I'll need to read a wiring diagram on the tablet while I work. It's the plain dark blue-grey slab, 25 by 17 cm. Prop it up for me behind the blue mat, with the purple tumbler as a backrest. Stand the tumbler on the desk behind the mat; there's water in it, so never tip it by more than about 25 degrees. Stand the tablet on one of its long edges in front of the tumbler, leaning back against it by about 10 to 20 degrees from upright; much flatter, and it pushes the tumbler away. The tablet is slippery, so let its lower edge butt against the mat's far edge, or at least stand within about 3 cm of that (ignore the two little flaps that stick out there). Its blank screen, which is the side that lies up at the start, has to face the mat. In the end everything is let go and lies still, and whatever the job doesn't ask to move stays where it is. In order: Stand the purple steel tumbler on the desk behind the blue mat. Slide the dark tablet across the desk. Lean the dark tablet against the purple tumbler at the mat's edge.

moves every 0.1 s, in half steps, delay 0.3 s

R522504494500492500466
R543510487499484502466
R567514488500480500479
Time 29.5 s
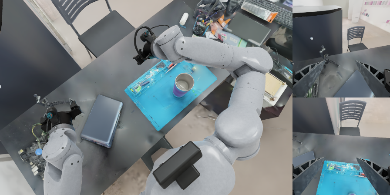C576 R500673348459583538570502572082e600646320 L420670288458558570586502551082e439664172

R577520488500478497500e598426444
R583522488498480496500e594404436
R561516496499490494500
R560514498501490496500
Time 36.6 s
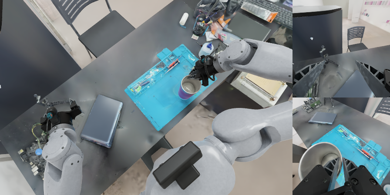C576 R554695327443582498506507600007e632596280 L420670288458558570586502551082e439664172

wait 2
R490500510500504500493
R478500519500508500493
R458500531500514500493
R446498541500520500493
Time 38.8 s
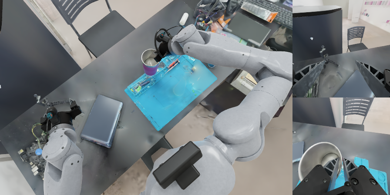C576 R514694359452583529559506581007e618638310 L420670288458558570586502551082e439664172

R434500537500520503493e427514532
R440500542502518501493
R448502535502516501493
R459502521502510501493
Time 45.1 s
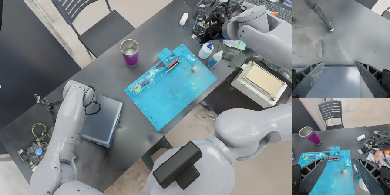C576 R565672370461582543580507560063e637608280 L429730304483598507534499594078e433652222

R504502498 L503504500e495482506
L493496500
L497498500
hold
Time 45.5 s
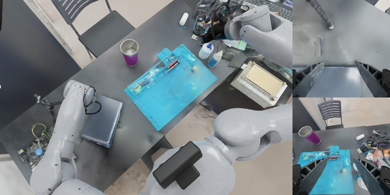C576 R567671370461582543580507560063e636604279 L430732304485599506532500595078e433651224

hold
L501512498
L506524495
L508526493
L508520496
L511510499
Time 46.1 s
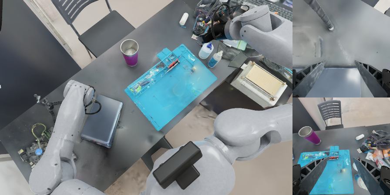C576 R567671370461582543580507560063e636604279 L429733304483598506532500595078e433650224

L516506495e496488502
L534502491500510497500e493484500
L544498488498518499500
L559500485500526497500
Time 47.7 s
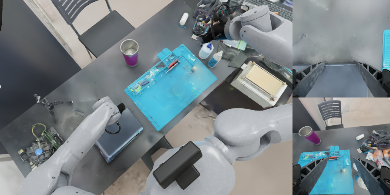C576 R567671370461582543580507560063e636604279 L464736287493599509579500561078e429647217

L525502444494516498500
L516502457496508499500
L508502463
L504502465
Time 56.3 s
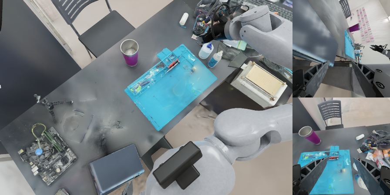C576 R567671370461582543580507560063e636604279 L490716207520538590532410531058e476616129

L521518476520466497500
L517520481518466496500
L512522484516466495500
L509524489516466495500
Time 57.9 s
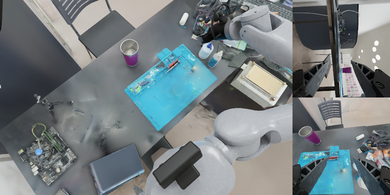C576 R567671370461582543580507560063e636604279 L491734202431501572502400503058e529657142

L477500520e511504511
L481498515
L487498513
L490498510
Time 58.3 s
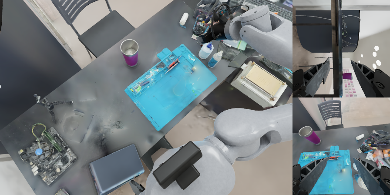C576 R567671370461582543580507560063e636604279 L486736207427501568500400501058e532660146

L490498510
L490498510
L493500510
L493500510e508502509
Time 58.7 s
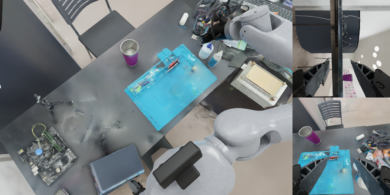C576 R567671370461582543580507560063e636604279 L483736210426501567500400500058e532661146

L495498506e511502509
L497498500
hold
hold
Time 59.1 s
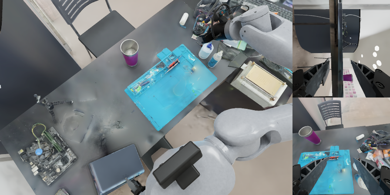C576 R567671370461582543580507560063e636604279 L481736212426500568500400500058e532661147

hold
L502500501501500498460
L500500500500500500460
L500500500500500500460
L500500500500500500475
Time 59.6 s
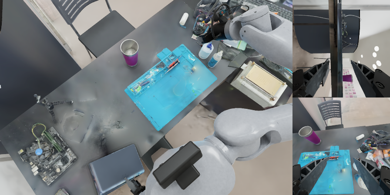C576 R567671370461582543580507560063e636604279 L481735212426500568500400500051e533661148

L500500500500500500490
L500500500500500500490
L500500500500500500490
hold
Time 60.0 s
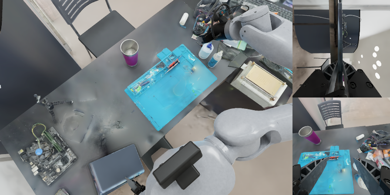C576 R567671370461582543580507560063e636604279 L481736212426500568500400500010e533661148

hold
L500486500
L500474500
L500454500
L500442503
L502462501
L502486501
L500494503
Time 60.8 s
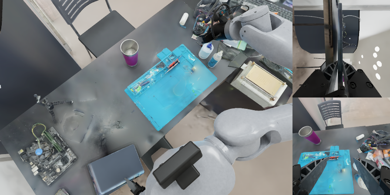C576 R567671370461582543580507560063e636604279 L481730211426501567499400501010e534657145

L500494503
L499494504
L500496503
hold
hold
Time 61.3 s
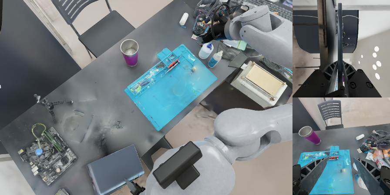C576 R567671370461582543580507560063e636604279 L481727211426501567499400501010e535653144

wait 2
L499496502500506503490
L500494503501512506490
L498488506503522510490
L497484508501532511490
L496482512499536514490
L495480516499536514490
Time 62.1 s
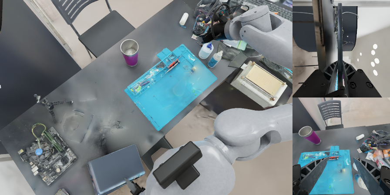C576 R567671370461582543580507560063e636604279 L482725212431498572503400500010e532653142

L493478520499536514490
L491476521497536513490
L492476527496536512490
L494476528495536514490e450486479
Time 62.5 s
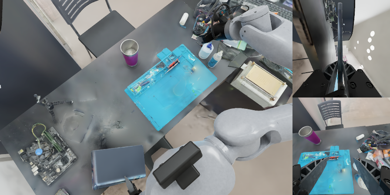C576 R567671370461582543580507560063e636604279 L482722215452493588512401498010e522653136

L493474532493534512490e451486482
L489474534493532512490
L492472540492536514490
L491474541489536514490
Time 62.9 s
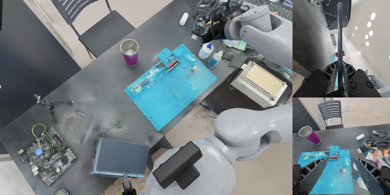C576 R567671370461582543580507560063e636604279 L481717221478492597520402497010e510651132

L490470546489534514490
L492470550491532516490
L493470552491532516490
L490470556488532516490
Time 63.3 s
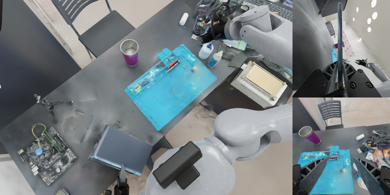C576 R567671370461582543580507560063e636604279 L481713228501498600527404498010e499648129

L488468561489532517490
L491466564489532517490
L490468568490532520490
L489466570490530520490
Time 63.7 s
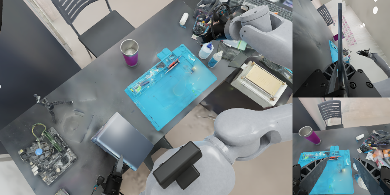C576 R567671370461582543580507560063e636604279 L480707240527510596537407499010e483645129

L490476546495516514490
L493476545496516515490
L493480558489522517490
L494476548496518512490
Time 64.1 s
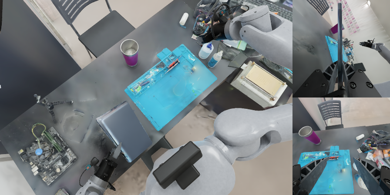C576 R567671370461582543580507560063e636604279 L479702252545523586548412498010e468647134

L494478548496518515490e421486550
L494484561491522518490
L492482550495518516490
L489484550494516518490
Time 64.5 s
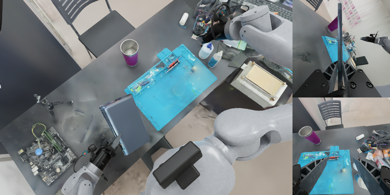C576 R567671370461582543580507560063e636604279 L478699261553532578556417496010e455647141

L490482566491520518490
L489472564498516516490e485574559
L490466576505514516490
L494478574497518520490
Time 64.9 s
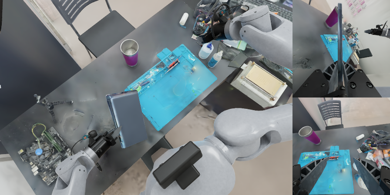C576 R567671370461582543580507560063e636604279 L478699270560545566564423494010e443648153

L496474565500514513490
L496472568502516514490e452480586
L496486570497520520490e434442603
L492484560498514519490
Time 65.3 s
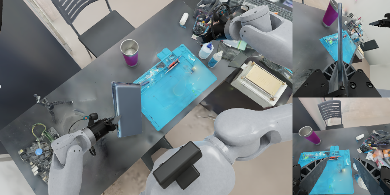C576 R567671370461582543580507560063e636604279 L477696282562555556572432488010e439662169

L493482562500516520490
L499486570499520522490
L497484560499516517490
L497486560501516518490
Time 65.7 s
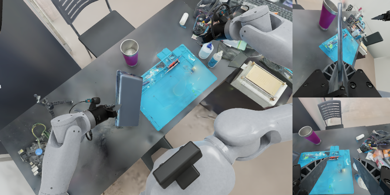C576 R567671370461582543580507560063e636604279 L478694293561564547578440480010e430655186

L499492570501520521490
L502488560502516517490
L503490562502518517490
L504496571501522521490
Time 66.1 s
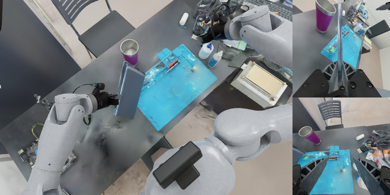C576 R567671370461582543580507560063e636604279 L478693303558571539581449471010e426646202

L504492561502516517490
L507494560503516515490
L506502570504522518490
L512496557503516512490
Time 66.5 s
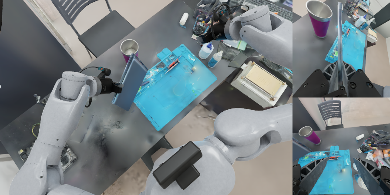C576 R567671370461582543580507560063e636604279 L479693316553580529582461457010e429637223

L513496558506516512490
L510502569507522518490
L514498554504516511490
L517502553506518509490
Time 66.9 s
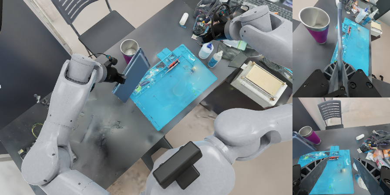C576 R567671370461582543580507560063e636604279 L480695327547585523579471445010e436635237

L511510559507520513490
L518506552507516510490
L516512532504510505490
L505520519502504504490
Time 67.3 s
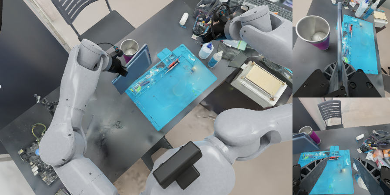C576 R567671370461582543580507560063e636604279 L481697336542589519572480434010e445635248

L505524514502502501490
L507520510e520530507
L506514509502502501490e518530506
L513508510
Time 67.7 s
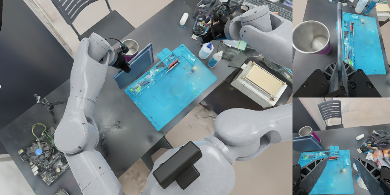C576 R567671370461582543580507560063e636604279 L484701343538591518567486427010e454636255

L510506510
L504508508503500500490
L503508510
L503508510503502500490e518522506
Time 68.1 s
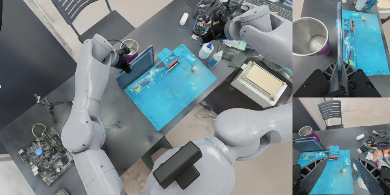C576 R567671370461582543580507560063e636604279 L485705344538591517565487425010e457640256

L502506507e518524503
L506502505
L503502502
L503502502
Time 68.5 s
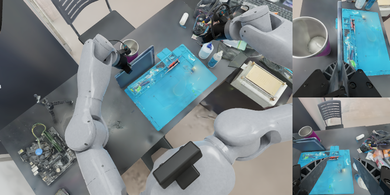C576 R567671370461582543580507560063e636604279 L485706344537591517564489424010e459642257

L503502502
L503502502
hold
hold
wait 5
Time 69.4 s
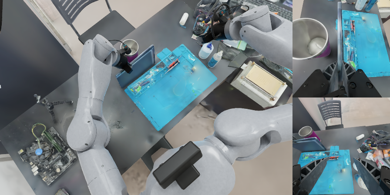C576 R567671370461582543580507560063e636604279 L486706345538591518564488424010e460644257

L497502500500498500532
L496502502500498500532
L494500505500500500523
L494498508500500500505
L493494510
L490492510e520500510
L486488509e518498509
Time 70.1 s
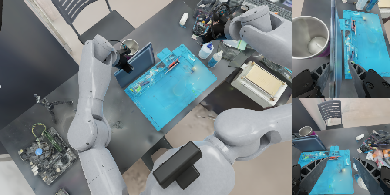C576 R567671370461582543580507560063e636604279 L485707345538591518565487425040e461644257

L496484509
L480464503
L473442499
L465422486
